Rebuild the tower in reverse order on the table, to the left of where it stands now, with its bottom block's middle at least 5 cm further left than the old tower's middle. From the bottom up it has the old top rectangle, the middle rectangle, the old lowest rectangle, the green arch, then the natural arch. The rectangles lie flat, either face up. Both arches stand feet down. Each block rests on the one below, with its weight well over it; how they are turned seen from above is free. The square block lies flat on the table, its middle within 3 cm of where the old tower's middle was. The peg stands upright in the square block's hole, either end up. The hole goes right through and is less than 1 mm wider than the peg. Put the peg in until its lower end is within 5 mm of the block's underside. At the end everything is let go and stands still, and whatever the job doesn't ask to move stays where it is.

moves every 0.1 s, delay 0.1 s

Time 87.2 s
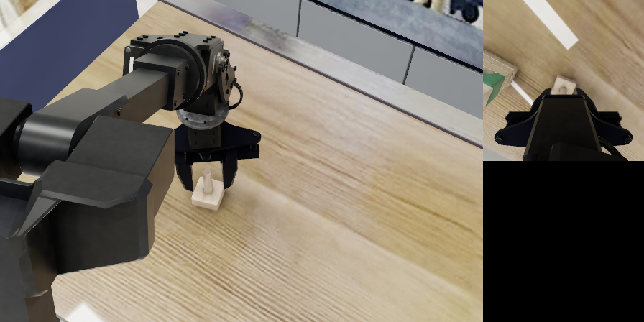C554 R491636343500600499400500491030

R508455500
R513461500
R516473499
R510486498
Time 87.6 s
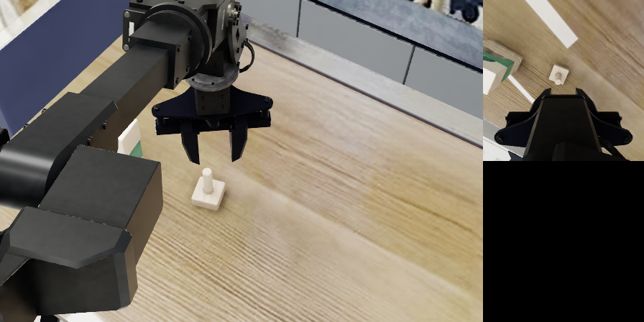C554 R494623343500600499400500490030

R505492500
R501495500
R500496501
R500496501
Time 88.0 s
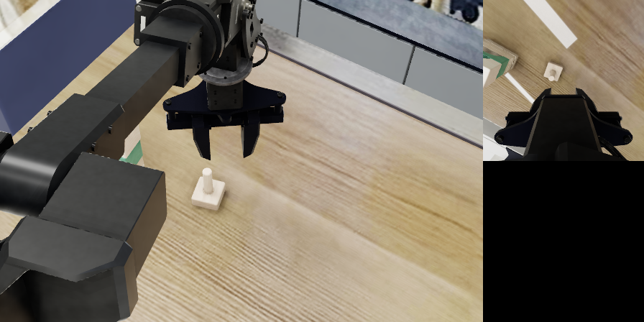C554 R496622342500600499400500491030

R500495501
R500495501
R500495500
R500496500
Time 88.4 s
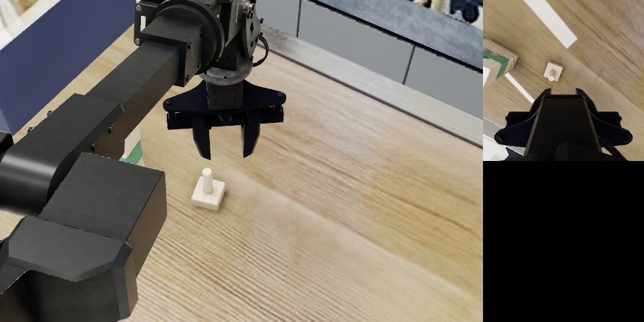C554 R496621342500600499400500491030

R500496501
R500496500
R500496500
R500496501
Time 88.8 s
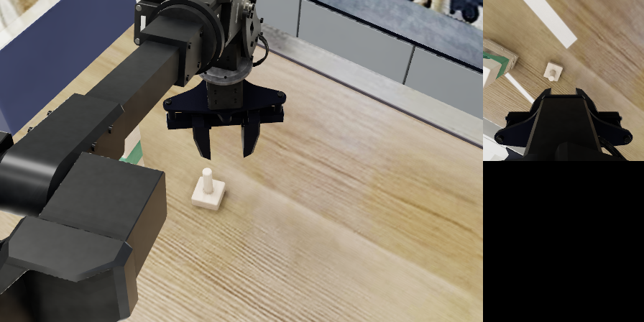C554 R496621342500600499400500491030

R500496500
R500496500
R500496501
